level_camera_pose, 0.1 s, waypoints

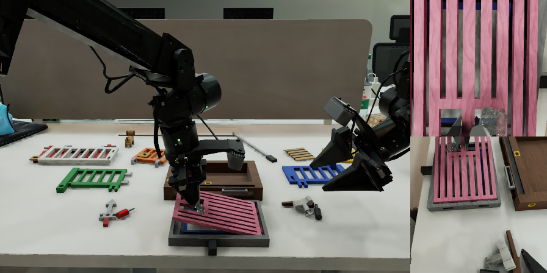R 198 248 529, -82 57 6, 8 1 100, 90. L -18 298 527, 20 98 -1, -2 0 -100, 10. Camera 343, 0 32 95, 100 0 0
R549562382418557506508501600090 L496574382520598499498500400010

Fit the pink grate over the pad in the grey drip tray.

R550562382418557506508501600090 L497576382524597500498500400000
